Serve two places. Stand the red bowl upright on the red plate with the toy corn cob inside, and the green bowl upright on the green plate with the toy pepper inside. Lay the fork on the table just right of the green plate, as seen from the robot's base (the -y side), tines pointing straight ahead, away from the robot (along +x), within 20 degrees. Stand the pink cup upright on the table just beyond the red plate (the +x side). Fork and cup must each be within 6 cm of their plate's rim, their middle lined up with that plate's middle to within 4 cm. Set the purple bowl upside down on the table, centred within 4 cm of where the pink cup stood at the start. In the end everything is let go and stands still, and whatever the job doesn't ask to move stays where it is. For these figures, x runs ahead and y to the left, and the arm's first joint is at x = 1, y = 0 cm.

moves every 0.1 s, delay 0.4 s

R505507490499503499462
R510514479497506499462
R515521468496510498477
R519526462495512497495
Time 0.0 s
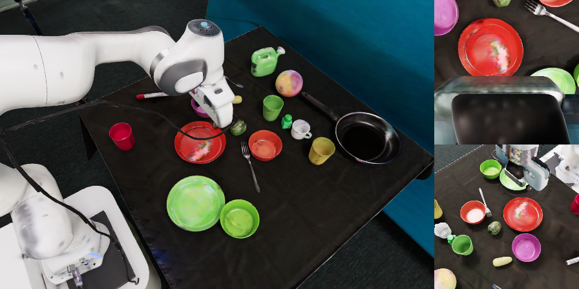C556 R491658383499600499557499418080e396578317

R518526463495512497500
R518526464495512497500
R518525464495512496500
R517523466495511496500
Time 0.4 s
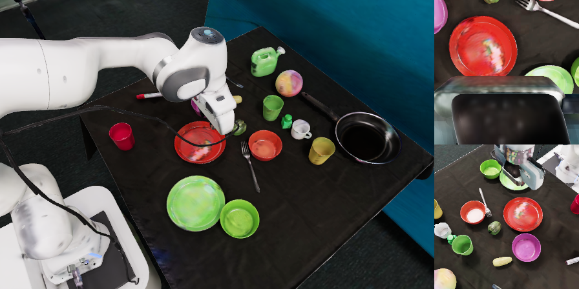C556 R493662378499600496552497415043e397579317

R518524464495511496500
R518524464495512496500
R517524465495512497500
R518524464495512497500
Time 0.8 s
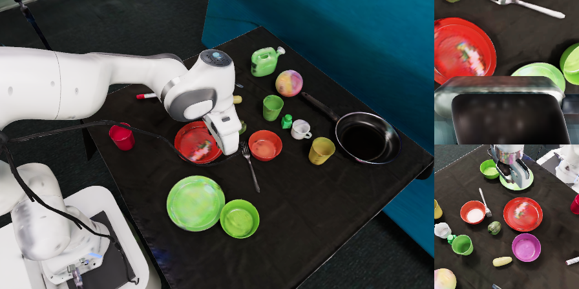C556 R498670366500600492542492410042e399579317

R518525464494512496500
R518524465495511496500
R517524466495511496500
R516522469495510497500
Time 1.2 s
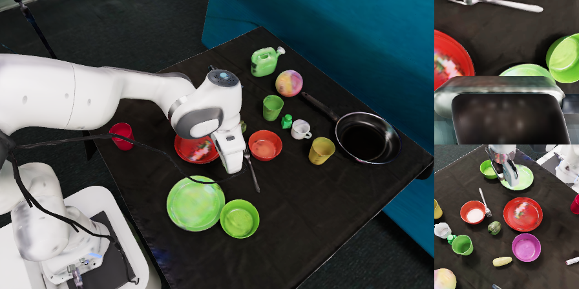C556 R503677356501599487532487406042e402579318

R514518473496509497500
R512515478496508497500
R510510483497506497500
R509508486497505497500
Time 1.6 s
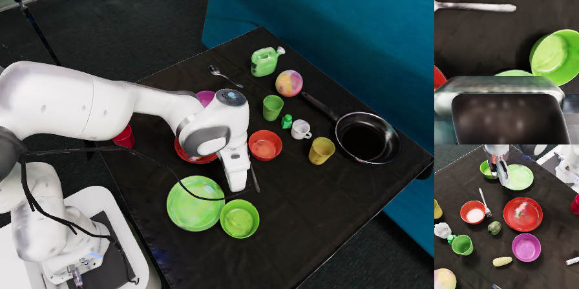C556 R508684345501598482521482404042e407580318

R508506488498504498500
R508505489498504498500
R508505490498504498500
R509505490498503497500
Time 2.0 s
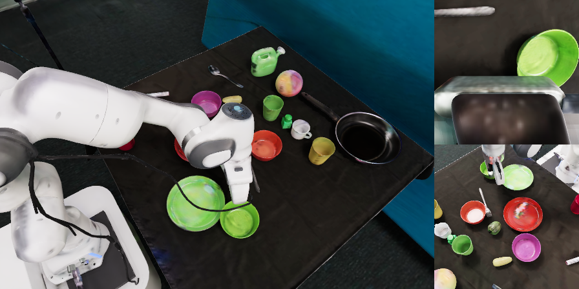C556 R510689339501598479514479403042e410581319

R509505490498503497500
R509505490498503498500
R507503492498503498500
R506502495498502498500
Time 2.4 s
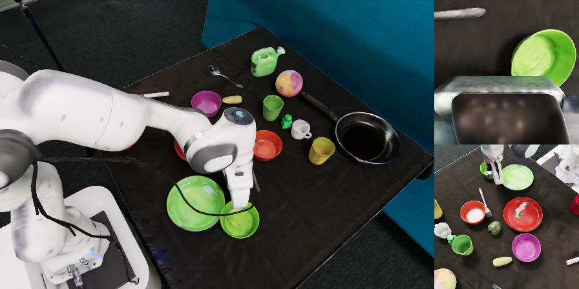C556 R511691336500598478511478403042e412582319

R506500497498501498500
R506499498
R506499498
R506499498
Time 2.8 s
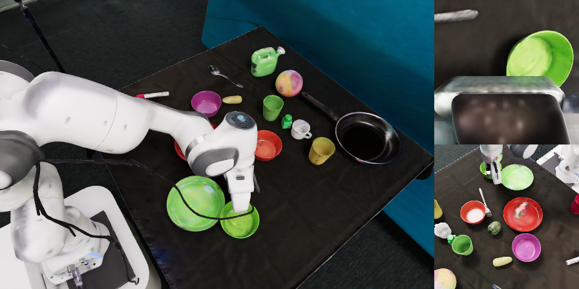C556 R512692334500597477509477403042e413582319

R506499498
R505499498
R504500499
R503500499
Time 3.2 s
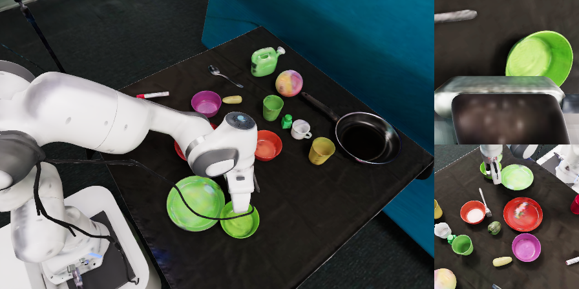C556 R512692334500597477509477403042e413582319

R502500499
hold
hold
hold
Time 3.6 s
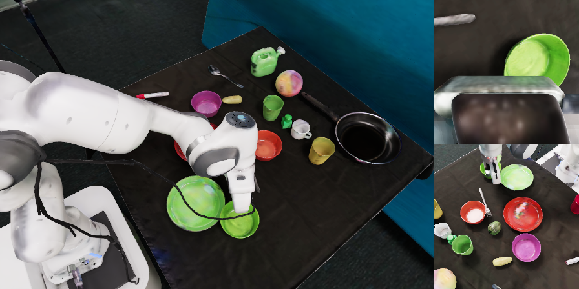C556 R513692333501597476508476403042e413582319

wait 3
R503513501
R506525501
R506533499
R504537495
R502534493
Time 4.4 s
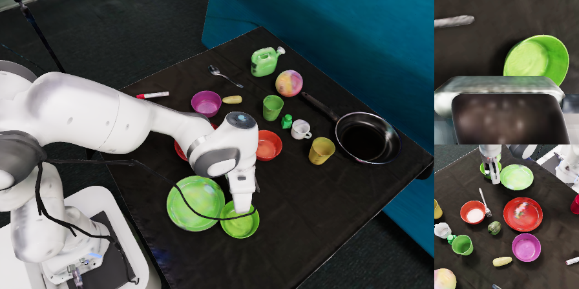C556 R513692333502597476508476403042e414582319

R501529493
R499516495500501500495
R498506498500501500495
R498499499500500500460
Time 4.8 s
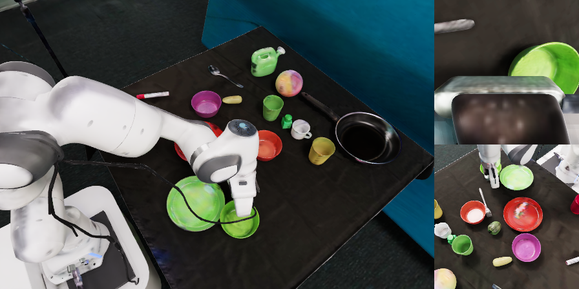C556 R515703332502597476508476403042e420585321

R498496500500500499462
R498496500500500499478
R498496500
R497496500
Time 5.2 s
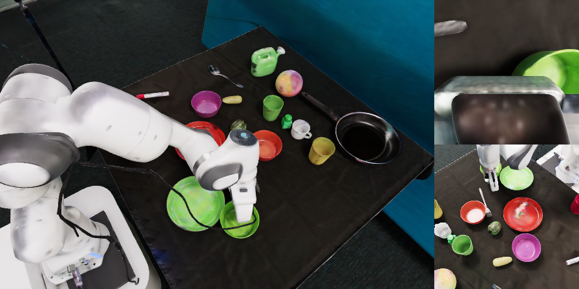C556 R515708331501597475507475403030e424587322

R497496500
R497480500
R497465501
R496452500
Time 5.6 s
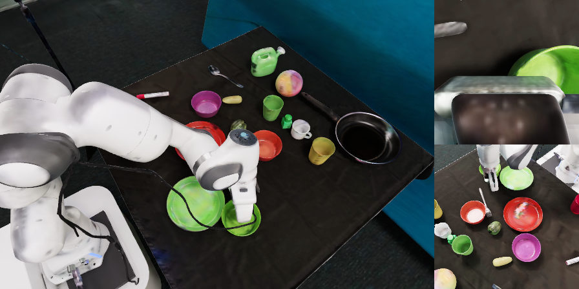C556 R516707331501597475507475403002e424587322

R493445500
R491456500
R489471501
R488485502501498503499
R488494503501497503499
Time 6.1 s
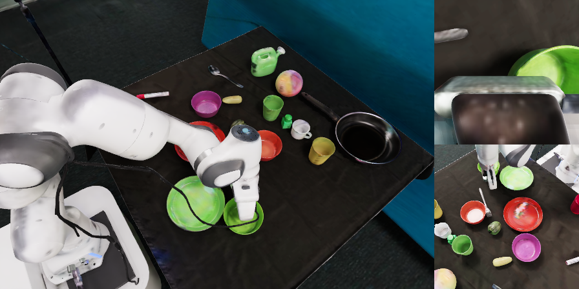C556 R518701331503597475506475403002e421585322

R489496503501497503499
R489496503501497503499
R489496503501498503499
R489496503501498503499
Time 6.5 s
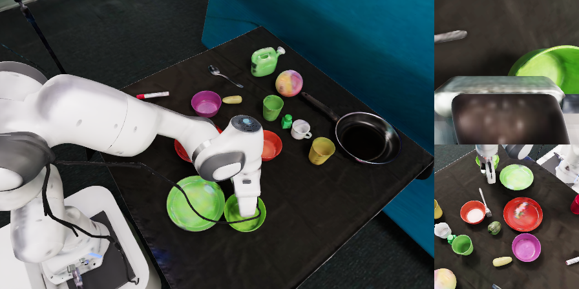C556 R518693331504597475504475403002e417583320

R489496503501498503499
R489496503501498503499
R489496503501498503499
R490496503501498503499
R491495503
R493496502
R494497502
R495498501
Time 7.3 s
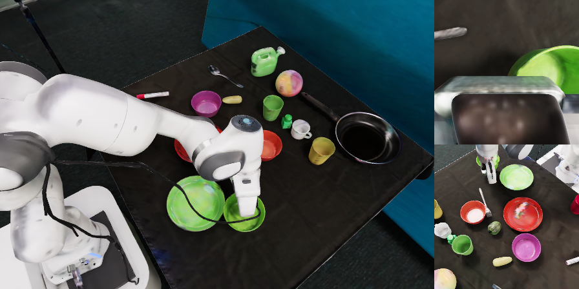C556 R517693331503597474506474404002e416583320

R495498501
R495498501
R495498501
R495498501
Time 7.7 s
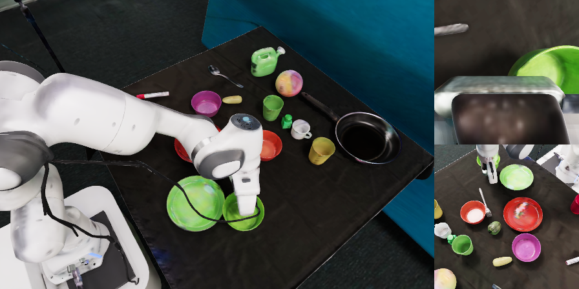C556 R516693331502597474507474404002e416583320

R496497501
R497498501
R498498500
hold
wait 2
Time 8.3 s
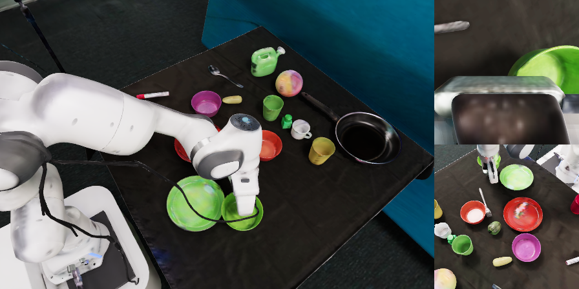C556 R515692331501597475507475403002e415583319

hold
R488501506
R476501512
R463501517
R456499520
R455498519
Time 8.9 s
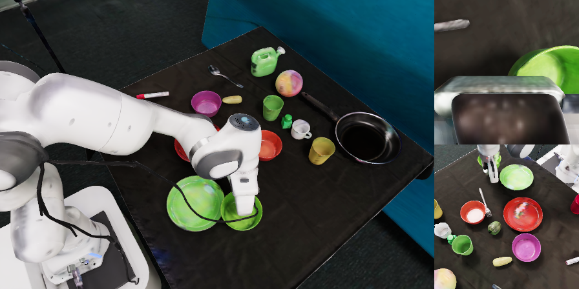C556 R515692331501597475507475403002e414582319

R454498518500502498499
R454499517500502497499
R456501516499502497499
R459506516499502497499
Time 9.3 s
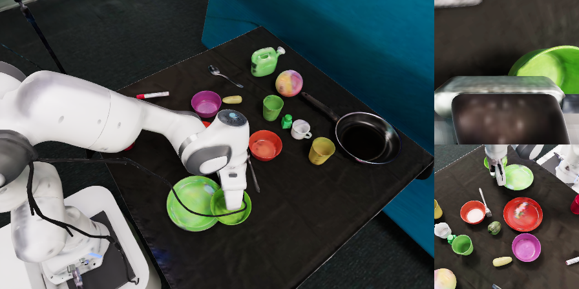C556 R505693336500597476509476403002e409581318

R464509515499502497499
R470511513500502497499
R481508509500501496499
R491511506500501496499
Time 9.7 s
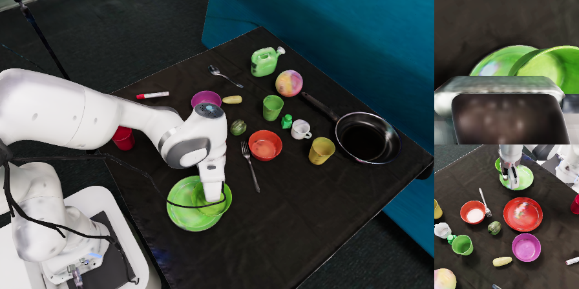C556 R490694343499597476509476403002e400579316

R497513503500502496499
R501514502500502496499
R503513502500502496499
R505513503500501496499
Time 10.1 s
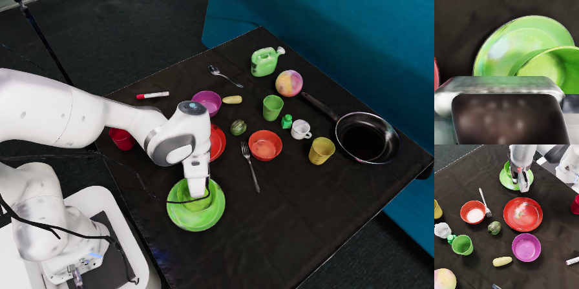C556 R481697346498597476510476403002e396578315

R507514503499501496499
R508515503499501496499
R509516502498501497499
R509517502498501497499
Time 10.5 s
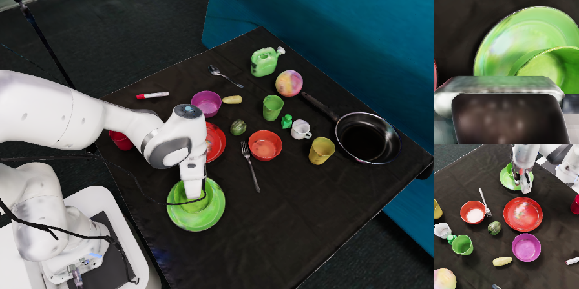C556 R480699346499597477509477403002e396578315

R509515502499501497499
R509512502499501497499
R509509502499501497499
R509507501499501497499
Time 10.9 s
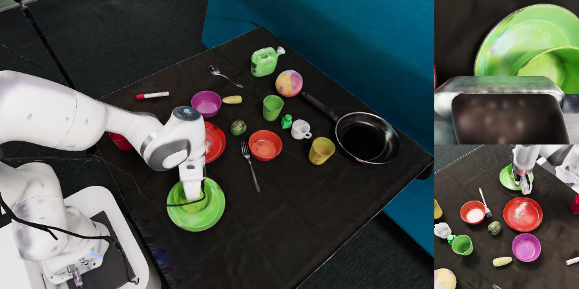C556 R479702346499597477509477403002e397579316

R509506501499501496499
R509506501499501496499
R509506501499501496499
R509506501499501497499
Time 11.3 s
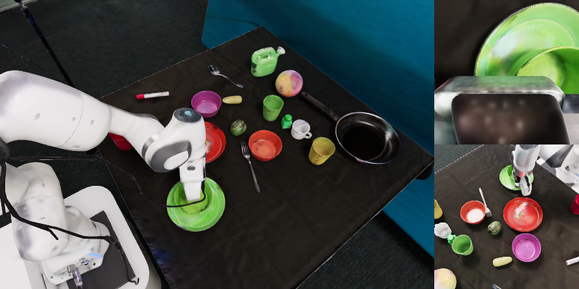C556 R479703347499597477509477403002e399579316

R508506501499501497499
R507506500
R507505500
R507504500
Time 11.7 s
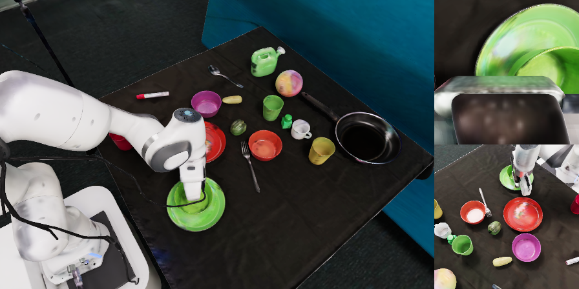C556 R480703347500597477509477403002e399579316

R507504500
R506504500
R505503500
R504501500
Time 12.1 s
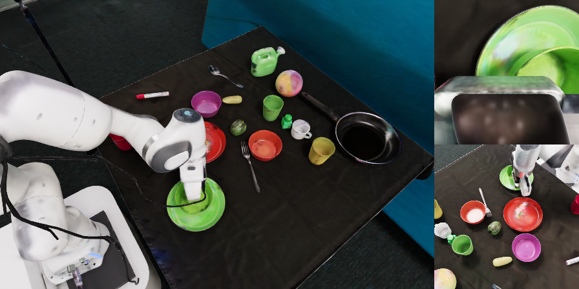C556 R480704347501597477508477403002e400579317

R504500501
R503498501
R502498501
R501498501
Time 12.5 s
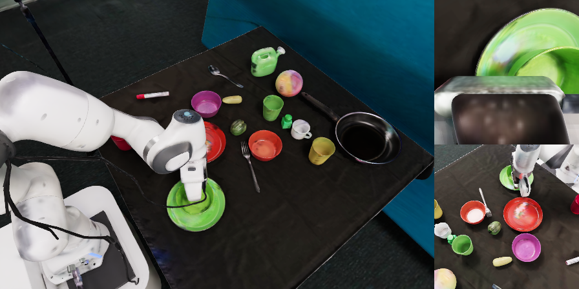C556 R481705347501597476508476403002e401579317

hold
hold
hold
hold
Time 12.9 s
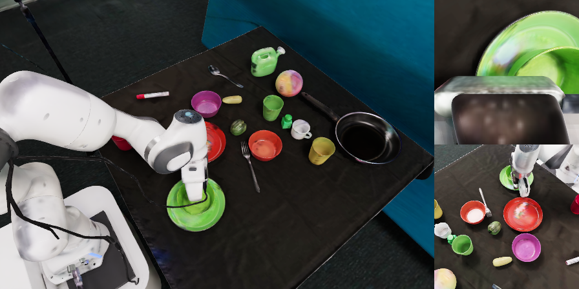C556 R481705347502597476507476403002e401579318

hold
hold
hold
R499499500499500500527
R499499500499500500527
R499500500499500500517
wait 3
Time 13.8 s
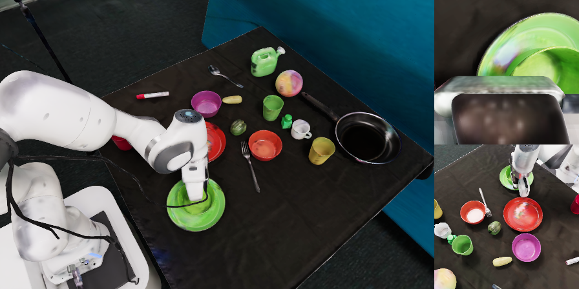C556 R482705347502597476507476403018e401579318

hold
R498484503
R498469507
R511460512506495502514
R522455515512489504514
R532465516514487505507
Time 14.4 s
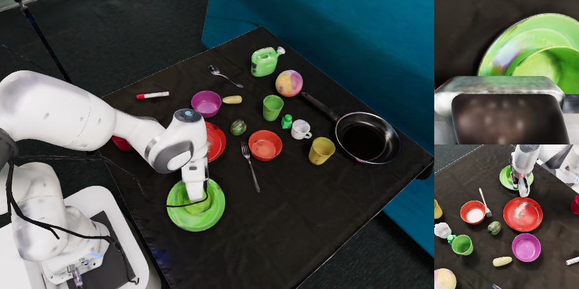C556 R482705347502597476507476403027e401579317

R538477514513488505500
R542488515511489505500
R532498514508492505500
R535504516507492505500
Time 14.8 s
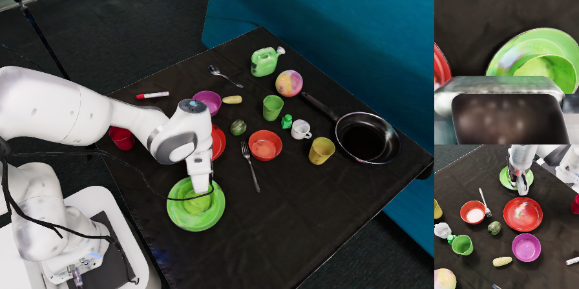C556 R487696350502598480513479403040e399579317

R539506517507492506500
R545505519509491506500
R537503515507493505500
R540503514508492504500
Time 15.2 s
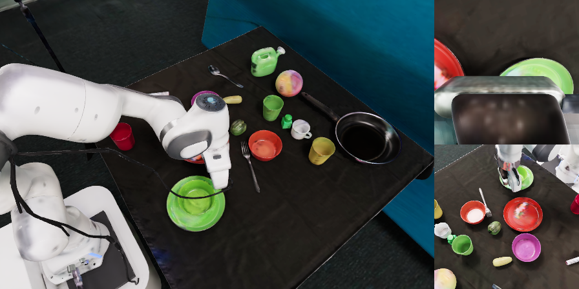C556 R497690353502599489522489403041e403580318

R541503515508491504500
R546501516510490505500
R538501512508492504500
R541502511508492504500
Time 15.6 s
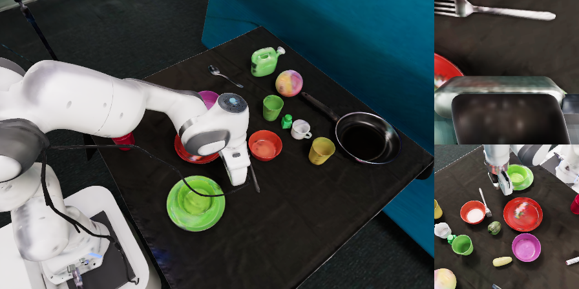C556 R508691357499600495529495404041e412582322

R543503513509491504500
R547502515511490505500
R539502513509492504500
R542502514509492504500
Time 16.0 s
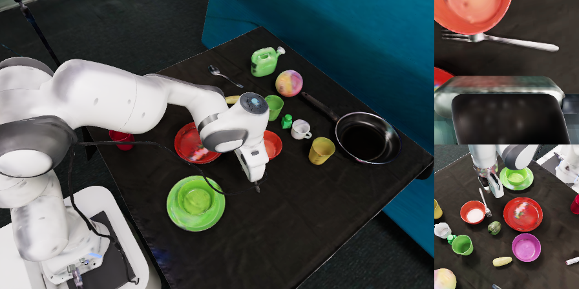C556 R519692362497600501537502407041e421586326

R541502515509491503500
R540501516510491503500
R537501514510492503500
R529501511508494503500
